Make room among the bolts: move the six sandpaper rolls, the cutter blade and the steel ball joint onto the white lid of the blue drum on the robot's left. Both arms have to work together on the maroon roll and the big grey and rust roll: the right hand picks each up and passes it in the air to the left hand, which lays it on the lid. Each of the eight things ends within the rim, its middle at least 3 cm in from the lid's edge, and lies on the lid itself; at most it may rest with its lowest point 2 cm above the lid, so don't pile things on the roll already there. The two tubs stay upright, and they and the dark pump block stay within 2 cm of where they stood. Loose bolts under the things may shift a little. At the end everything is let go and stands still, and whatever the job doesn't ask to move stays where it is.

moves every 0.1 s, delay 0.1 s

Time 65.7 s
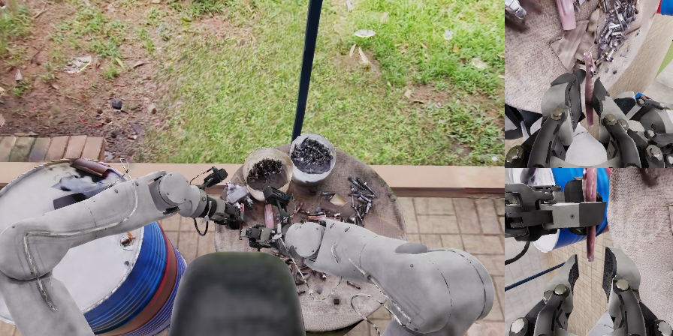C563 R494745322434568532571570499027e563638266 L491752336571570497570429498007e396666290

R552477491506498495500 L483496500
R562484497508497494500 L462497500502503504494
R565492501509495492500 L447499498504506508494
R568498504510495491500 L437502498507509511494
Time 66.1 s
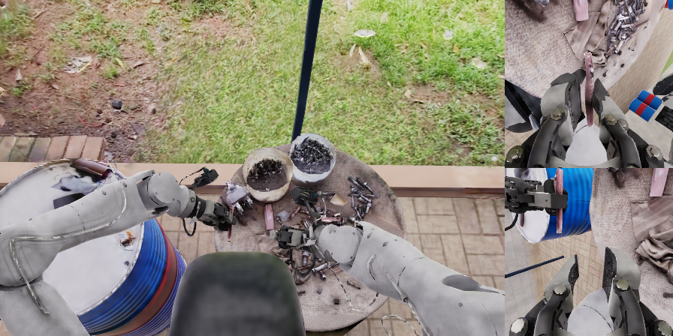C563 R514739319437570533576564510027e571633253 L480751335568573495573432494007e392664287

R567499506511495490500e517501482 L435505495508511512494
R568500506511496490500e518503484 L435507494509511513494
R566499506511496492500 L436507493509511514494
R567500505510496491500 L436507492508512514494e476499475
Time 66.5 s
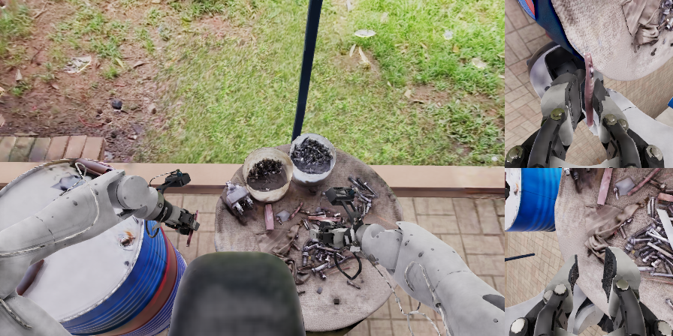C563 R541739321443572538582550528027e578633246 L454754332552585494582449474007e383660277

R567500505510495491500 L436508493508512514494e476503474
R567500505510495491500 L438508493509512513494
R567501506511495491500 L438508492509512513494
R566500505511495491500e537521480 L437508492509512514494
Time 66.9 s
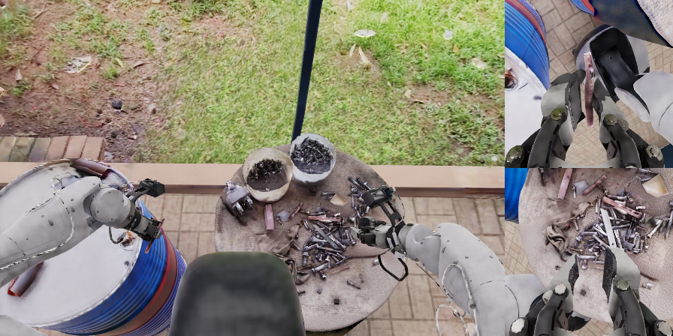C563 R567740323448574543584534543027e587637242 L427757328531595497584471454007e375661266

R566500505511495491500e539525477 L437509492508512514494
R565499506511495492500 L438508491508512513494
R566499506511495492500 L437509491509512513494e473525462
R561500505510495492500 L439509492509512513494e473535458
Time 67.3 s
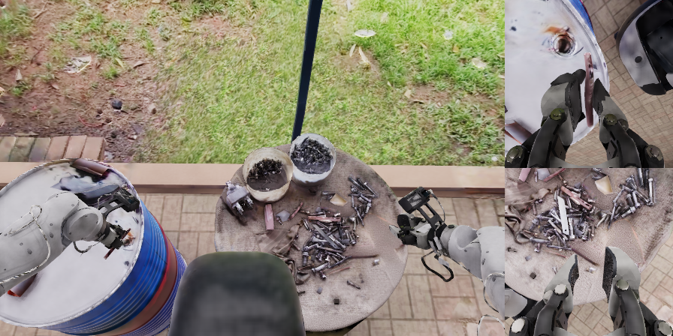C563 R593740325453574549582515555027e600646236 L400761324509599505577496437007e367664254

R556500505510496493500 L441509492509511513494
R540500504508497495500 L442511493509511513494
R528500503505498497500 L442514493508512512494
R513499502 L449527492506509511494
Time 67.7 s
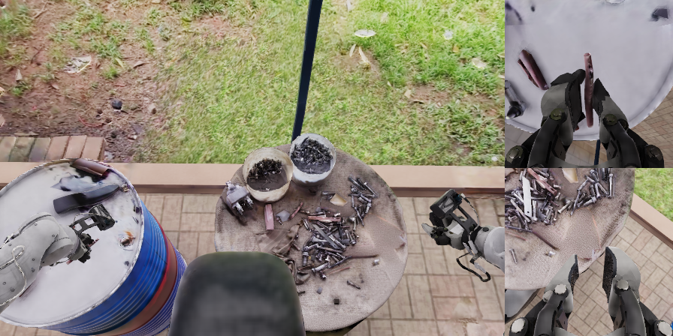C563 R613741327457572554578500562027e609655232 L376765321491598518563520425007e361672239

R505498503 L458541492504506509494
R500498502 L480542493501504504494
L494537494
L500525498
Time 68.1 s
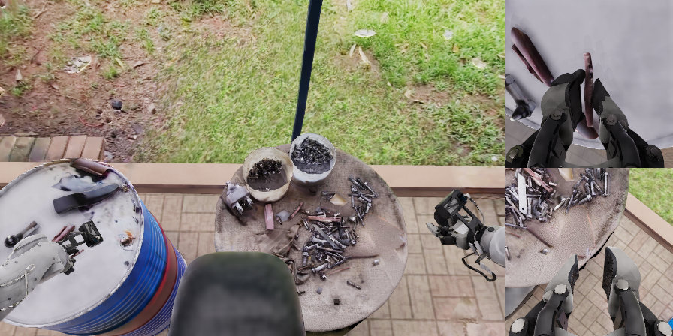C563 R615741327457572555578499562027e610657232 L362779318482595524553530421007e361673238

L500516499
L500507501
L500503500
hold
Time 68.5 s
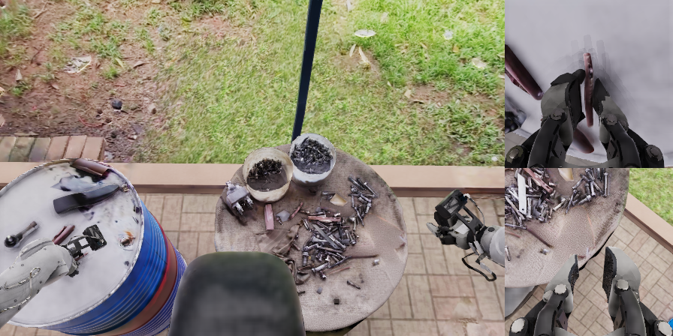C563 R615741327457571555578499562027e610657232 L363785318483596524554529421007e359678239

hold
hold
L500499500500500501520
L500499500500500501520
L501492500500500500515
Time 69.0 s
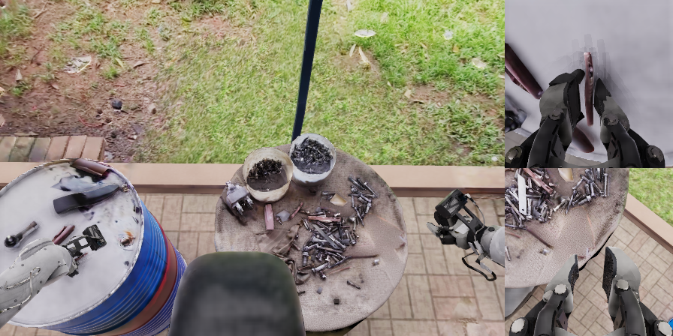C563 R615741327457571555578499562027e610657232 L362785318482595524554530421016e359678239

L501485500
L505468501501502500500
L511457500500503499500
L531460502501508499490
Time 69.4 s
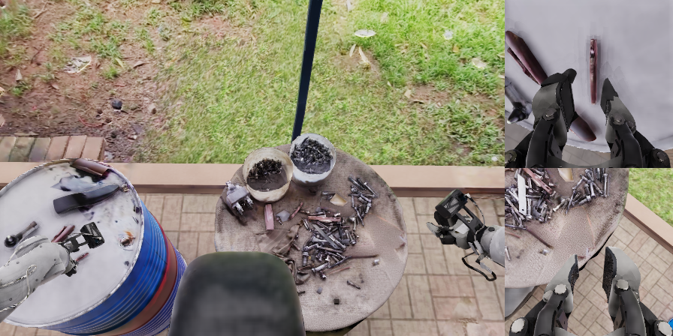C563 R615741327457571555578499562027e610657232 L364776318483596524553529421025e361671238

L550469503502513498490
L563482501501516497493
L564489502501516497500
L568494502500517496500
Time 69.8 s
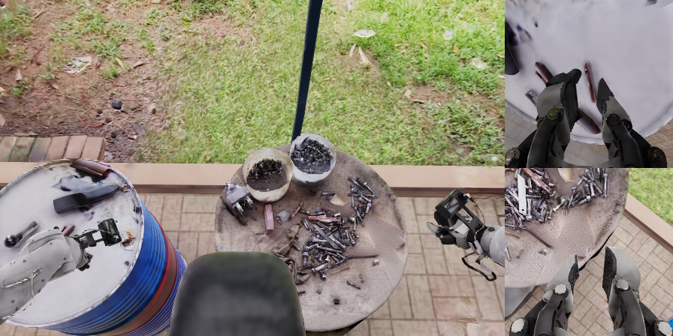C563 R615741327457571555578499562027e610657232 L383765320490595528540530413015e363666238

L568495502500517497500e487552511
L568494502501516496500e496529523
L569494501502516495500
L566496499500517497500
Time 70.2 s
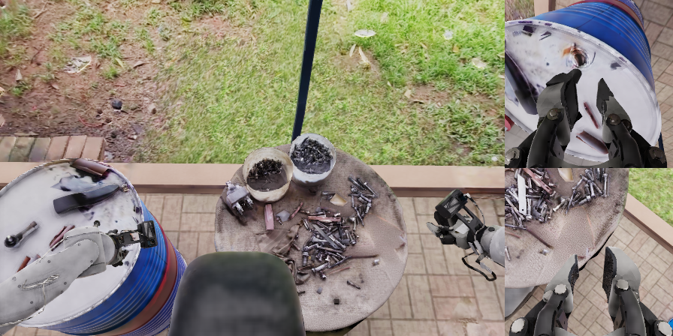C563 R615741327457571555578499562027e610657232 L410762322501595531521530407015e361676245

L566498497499518498500
L565497499500517498500
L565496499500517498500
L565495500501517498500
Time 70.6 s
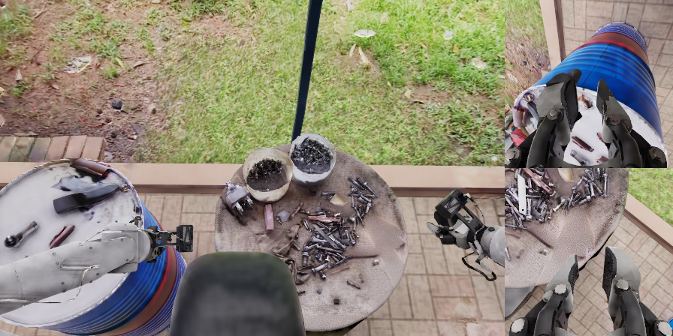C563 R615741327457571555578499562027e610657232 L437760323512595530500530405015e372662263

L565495501501517498500e535493538
L565495500500517497500e536497535
L566496500500516497500
L565496500501516497500
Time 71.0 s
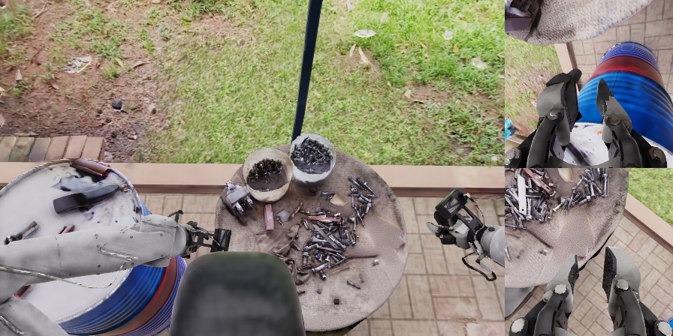C563 R615741327457571555578499562027e610657232 L464758325523593527479532408015e387658278

L566497500501517497500
L565499501501517498500
L565500501501516497500
L565502500501516497500e542516522
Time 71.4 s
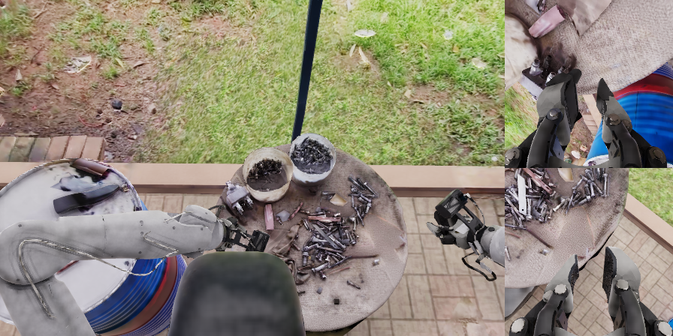C563 R615740327457571555578499562027e610657232 L491757326533592523460535416015e404658290

L565504500501516497500e543519520
L566507499500516497500
L565509500500516497500
L564512501500515497500
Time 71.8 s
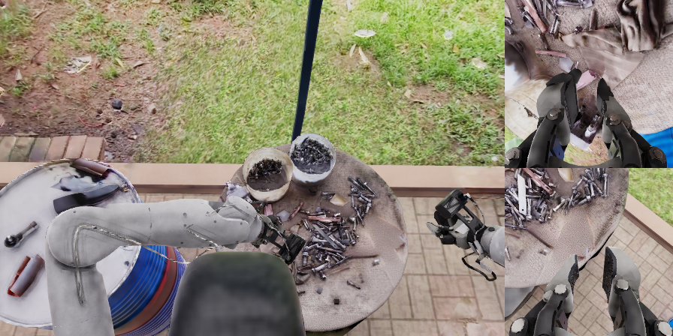C563 R615740327457571555578499562027e610657232 L517758327541590515443538428015e422665298

L564514501501514497500
L556519501501510498500
L547523500500507499500
L531520500499504500500
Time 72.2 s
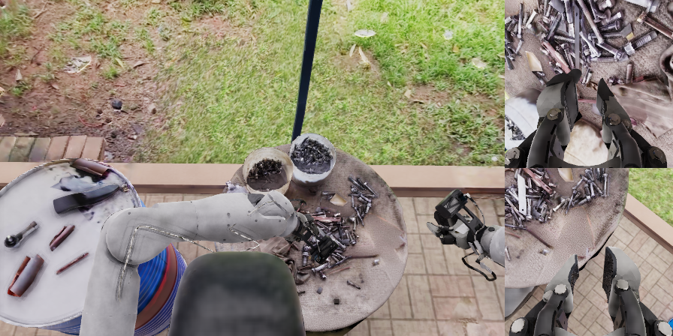C563 R615740327457571555578499562027e610657232 L541764329546588509432542439015e441675301

L519516500
L507508501
L502504499
hold
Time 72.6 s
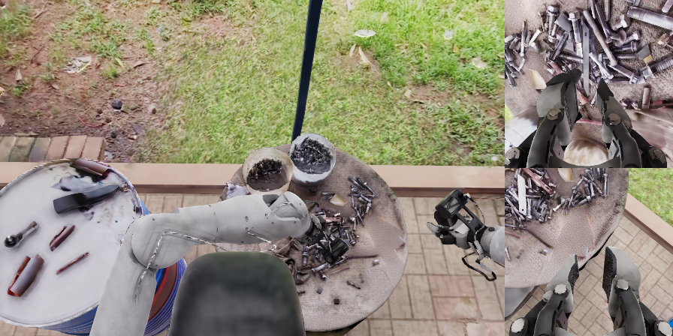C563 R615740327457571555578499562027e610657232 L548769329547588507431541440015e450681300

hold
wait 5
L502508504
L505516508
L508525510500501500500
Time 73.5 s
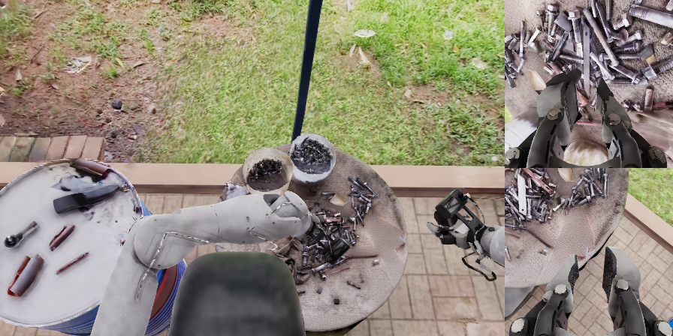C563 R615740327457571555578499562027e610657232 L548771330546588507431541441015e451683300

L510529511
L507524508
L505516504
L502506502500500500485
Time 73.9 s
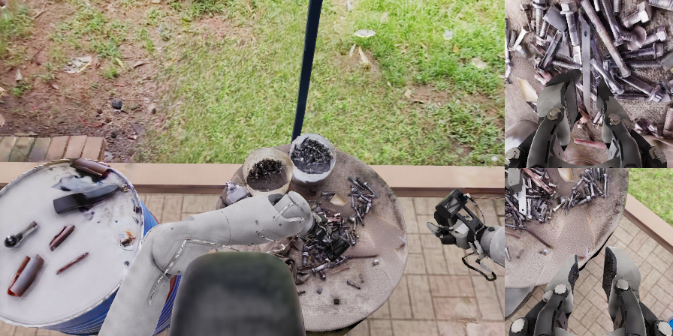C563 R615740327457571555578499562027e610657232 L552780335547588507430542441015e456691299

L499505498500500501485e504499498
L499503498500500501494e503497498
L499502498
L500501498
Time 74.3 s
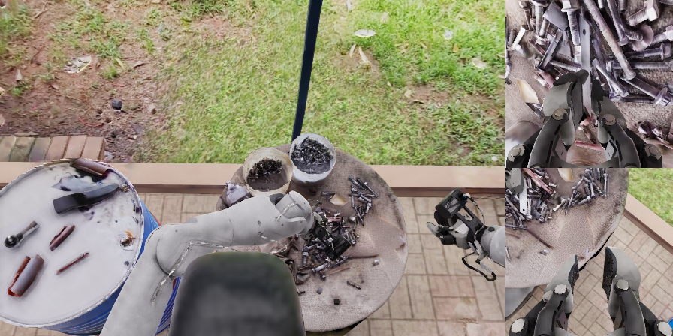C563 R615740327457571555578499562027e610657232 L552781335546588507430542441003e458691298

L500501498
L499501499
L499501499
L499496499
L499490499
L500477501
L500468502
